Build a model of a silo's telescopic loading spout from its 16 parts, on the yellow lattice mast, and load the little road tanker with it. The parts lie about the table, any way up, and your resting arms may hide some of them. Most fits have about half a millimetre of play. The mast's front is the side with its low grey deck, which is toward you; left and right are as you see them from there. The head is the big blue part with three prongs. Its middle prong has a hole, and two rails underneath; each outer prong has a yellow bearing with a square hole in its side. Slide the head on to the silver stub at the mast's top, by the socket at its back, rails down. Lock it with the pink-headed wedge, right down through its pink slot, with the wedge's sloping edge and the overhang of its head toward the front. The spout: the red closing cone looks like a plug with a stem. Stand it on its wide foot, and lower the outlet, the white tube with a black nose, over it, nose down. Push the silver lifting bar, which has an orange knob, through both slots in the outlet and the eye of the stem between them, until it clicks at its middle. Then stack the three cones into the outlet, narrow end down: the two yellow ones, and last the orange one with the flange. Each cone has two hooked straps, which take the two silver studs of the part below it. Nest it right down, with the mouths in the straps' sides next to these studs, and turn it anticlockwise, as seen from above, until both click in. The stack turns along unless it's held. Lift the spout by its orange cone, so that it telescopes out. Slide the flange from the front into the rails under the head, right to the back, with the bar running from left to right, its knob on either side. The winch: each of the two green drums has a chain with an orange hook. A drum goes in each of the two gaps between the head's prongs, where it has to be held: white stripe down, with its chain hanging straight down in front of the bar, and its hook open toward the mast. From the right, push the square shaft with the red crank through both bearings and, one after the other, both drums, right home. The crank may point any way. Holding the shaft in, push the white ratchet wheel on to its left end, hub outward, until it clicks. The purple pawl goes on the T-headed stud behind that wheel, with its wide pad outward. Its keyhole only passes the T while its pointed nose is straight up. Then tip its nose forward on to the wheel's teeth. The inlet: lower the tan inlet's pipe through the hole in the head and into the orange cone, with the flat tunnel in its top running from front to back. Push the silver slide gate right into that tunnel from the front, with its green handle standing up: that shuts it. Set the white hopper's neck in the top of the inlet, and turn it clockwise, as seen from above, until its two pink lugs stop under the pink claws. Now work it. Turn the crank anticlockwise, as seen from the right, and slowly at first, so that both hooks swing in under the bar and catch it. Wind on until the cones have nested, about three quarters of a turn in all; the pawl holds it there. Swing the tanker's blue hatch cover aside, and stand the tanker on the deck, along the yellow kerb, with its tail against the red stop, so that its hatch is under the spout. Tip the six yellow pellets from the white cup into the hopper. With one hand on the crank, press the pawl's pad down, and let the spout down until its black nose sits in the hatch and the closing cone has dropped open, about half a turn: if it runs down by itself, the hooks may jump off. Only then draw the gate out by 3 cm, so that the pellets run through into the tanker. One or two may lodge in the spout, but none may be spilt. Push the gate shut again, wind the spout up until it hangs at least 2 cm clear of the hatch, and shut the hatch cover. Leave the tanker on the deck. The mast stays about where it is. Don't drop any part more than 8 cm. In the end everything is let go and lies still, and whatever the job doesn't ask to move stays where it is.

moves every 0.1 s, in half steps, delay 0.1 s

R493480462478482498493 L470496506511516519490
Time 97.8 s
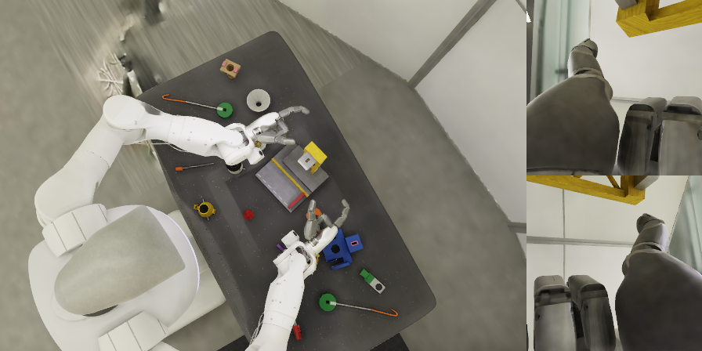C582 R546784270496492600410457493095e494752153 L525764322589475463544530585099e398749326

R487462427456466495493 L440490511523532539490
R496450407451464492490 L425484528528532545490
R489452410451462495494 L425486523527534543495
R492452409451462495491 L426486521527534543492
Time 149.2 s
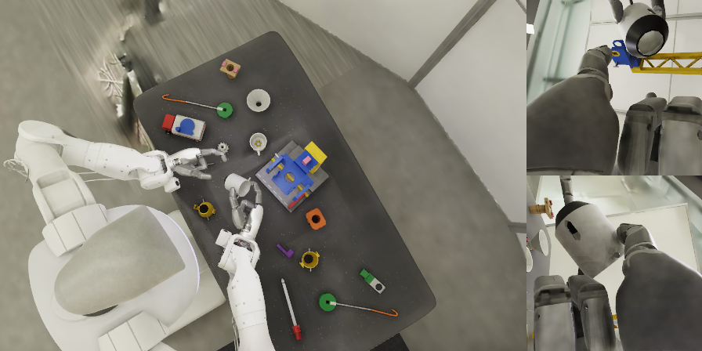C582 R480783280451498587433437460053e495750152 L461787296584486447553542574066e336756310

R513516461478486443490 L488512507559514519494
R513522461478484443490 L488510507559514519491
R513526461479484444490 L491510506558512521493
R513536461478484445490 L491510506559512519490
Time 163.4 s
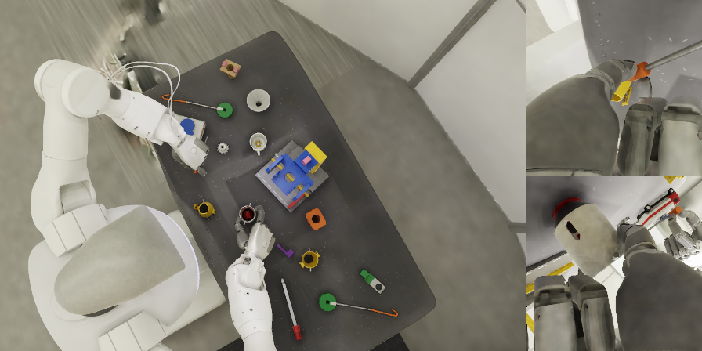C582 R485816261466571562412500452053e498742151 L442810300495598482597500476010e393692325

L533484493495442497492
L533486493494442498492
L532488495493444500492
L531492496489446502492
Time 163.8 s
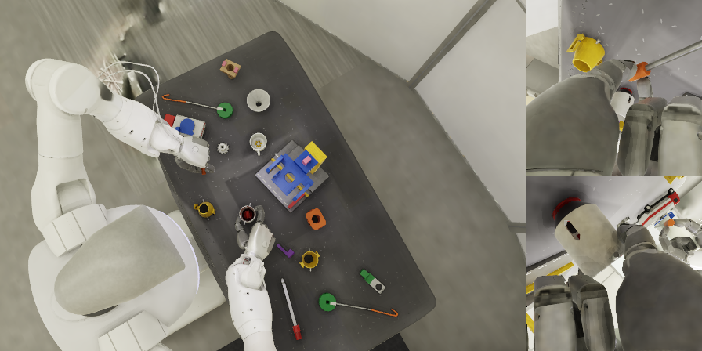C582 R485816261466571562412500452053e498742151 L449808299506597478598499520010e388692326

L530496498489446502492
L527500499488448504492
L525502497485450505492
L523506501483450508492
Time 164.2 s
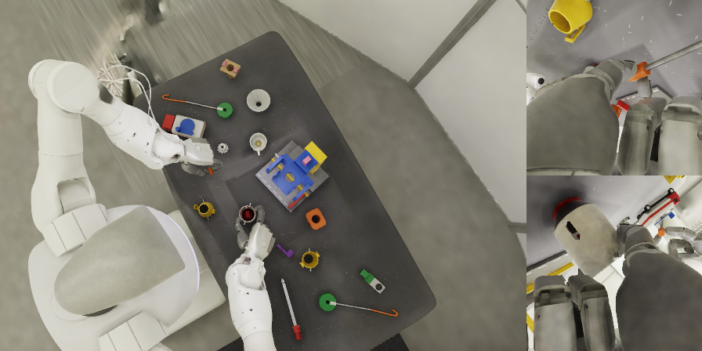C582 R485816261466571562412500452053e498742151 L455807299513596473582505556010e387696328

L522508502482452510492
L522508502480452509492e530508498
L522510502480452509492e539504494
L524510504482454510492
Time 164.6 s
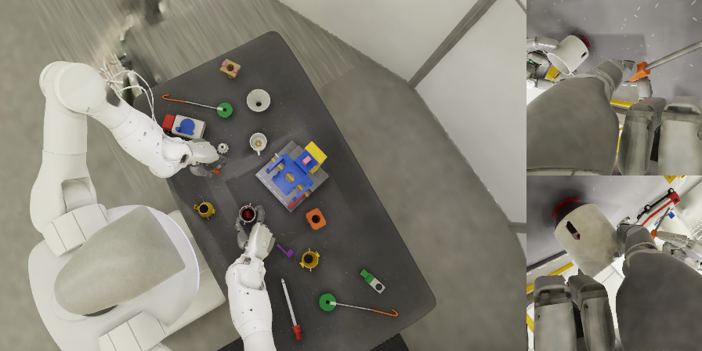C582 R485816261466571562412500452053e498742151 L460808299518592466556519581010e390700330

L523512505480452509492
L521518504480452509492
L519522503482456510492e540512493
L519526503483458508492e545508489
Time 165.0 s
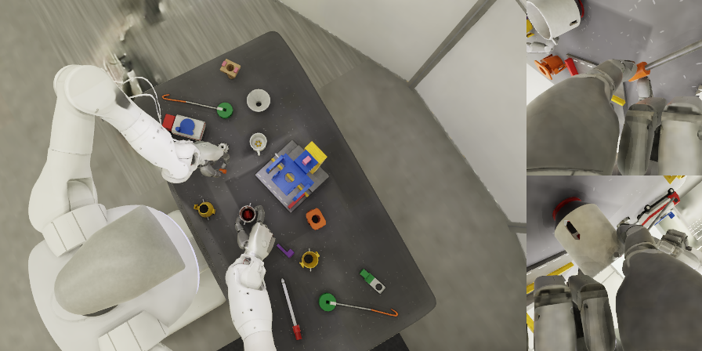C582 R485816261466571562412500452053e498742151 L464812300525588460522535591010e394705330

L522526502484460506492
L519530503483460508492
L517532504483460508492
L518532502483460508492e533522493
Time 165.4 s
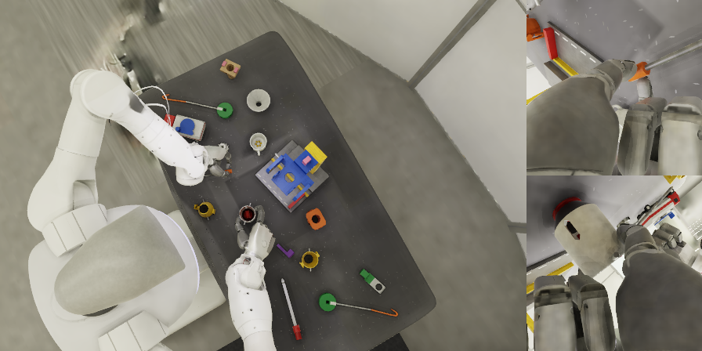C582 R485816261466571562412500452053e498742151 L469818301533584458492547588010e401710329

L518532502483460508492e536516488
L513528501492476505492
L504528500497492501492
L503516499
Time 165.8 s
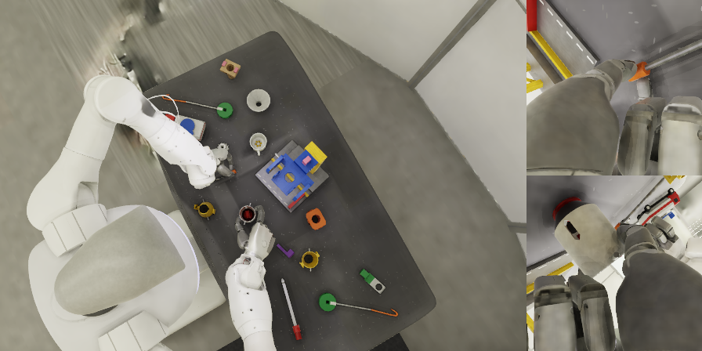C582 R485816261466571562412500452053e498742151 L471824302539582458471554579010e406715328

L500504500e510494495
Le510490495
hold
hold
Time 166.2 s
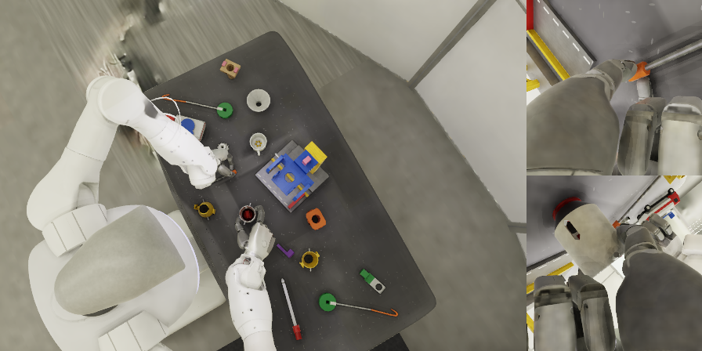C582 R485816261466571562412500452053e498742151 L471825302539582458471554579010e408715328

hold
L501500498500500500516
L501500498500500500516
L500500500500500500513
hold
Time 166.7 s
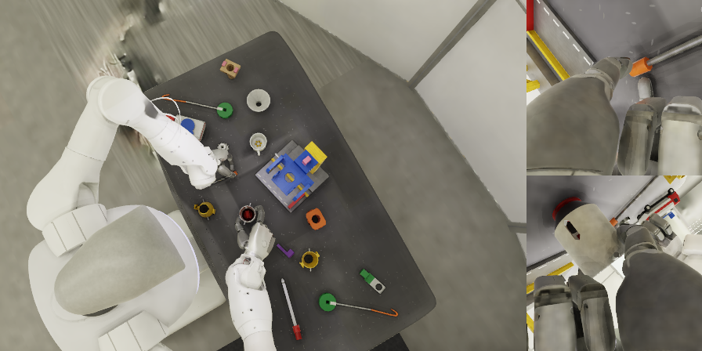C582 R485816261466571562412500452053e498742151 L471825302539582458471554579020e408715328

hold
hold
hold
L498472503
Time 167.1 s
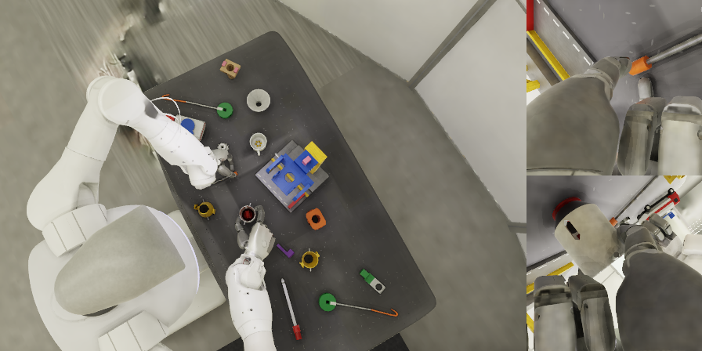C582 R485816261466571562412500452053e498742151 L471825302539582458471554579020e407714328

L496444507
L497440508503506499500
L497448505507514497500e503432481
L497470501515532495500e522434469
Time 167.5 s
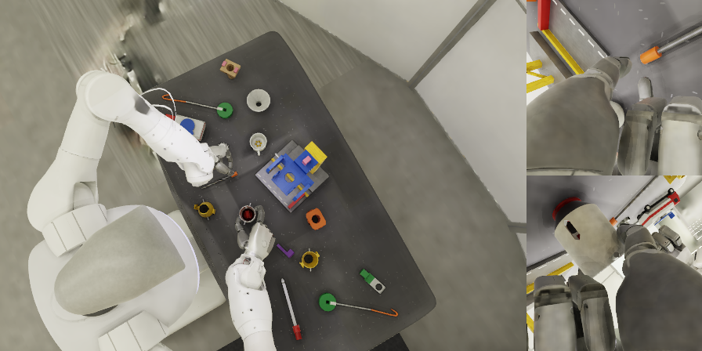C582 R485816261466571562412500452053e498742151 L470816302538582458474553580020e405707327

L501486498523550491500
L498494496523556491500
L495496497523556491500
L495496497524556492505e528468468
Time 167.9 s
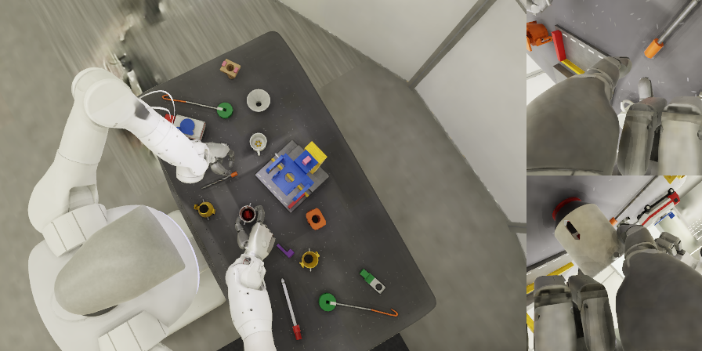C582 R485816261466571562412500452053e498742151 L470812302528587459508541591020e409697322

L497496498524556492505e532470466
L498496496523556491500
L496496495523556491500
L497496498524556492500
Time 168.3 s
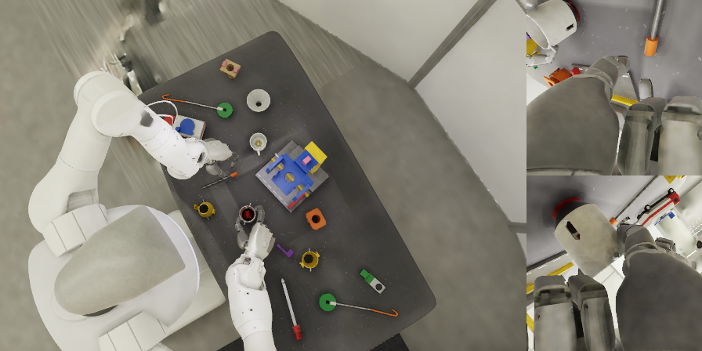C582 R485816261466571562412500452053e498742151 L469812301518592465548523585024e415691315

L497496498524556492500
L498496499523556491500
L498496499521556490500
L499498497520556491505
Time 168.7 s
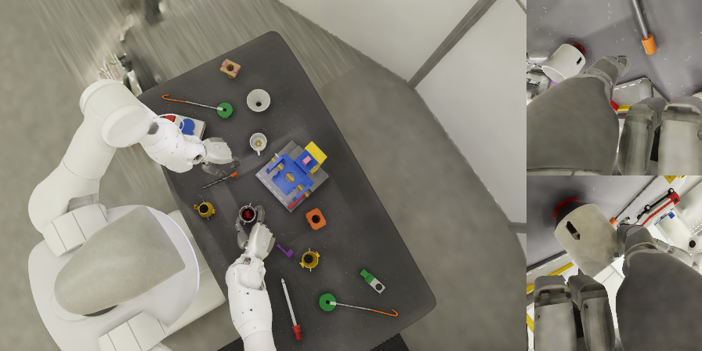C582 R485816261466571562412500452053e498742151 L469811301511596475580506559024e420689309

L501500498517556492505
L500502500515556495500e509506497
L500504500514554497500e502508504
L502506501512552496500
